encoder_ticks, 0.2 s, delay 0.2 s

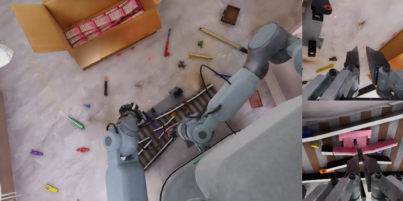R joints -21 73 -86 98 -68 -17 -64, 204 52 59, 26 15 -95, -9 99 13, 7. L joints 81 -58 -18 -117 -155 -37 -46, 364 143 201, 44 -36 -82, 85 47 24, 12. Camera 151 199 1089, 21 -14 -97, -55 -84 0
1812,2881,1067,3167,1270,1858,1317,7,2965,1390,1839,715,285,1623,1524,12

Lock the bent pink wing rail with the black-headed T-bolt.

1799,2884,1070,3150,1261,1864,1320,0,2965,1390,1839,715,285,1623,1524,12
